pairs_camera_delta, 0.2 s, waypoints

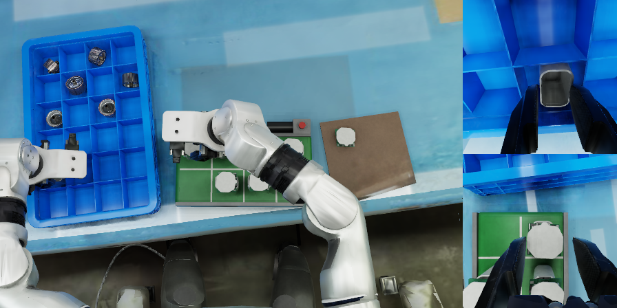R -66 -19 784, -46 17 87, 1 -98 19, 45. L -343 40 833, -6 20 98, 4 98 -20, 27. Camera 859, -3 -19 -98

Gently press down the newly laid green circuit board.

R: position x=+0 y=+0 z=-7 rotation rx=-0.6 ry=-0.2 rz=+0.1 grip=-2 | L: position x=+0 y=-2 z=-10 rotation rx=+0.1 ry=-0.4 rz=+0.1 grip=-9
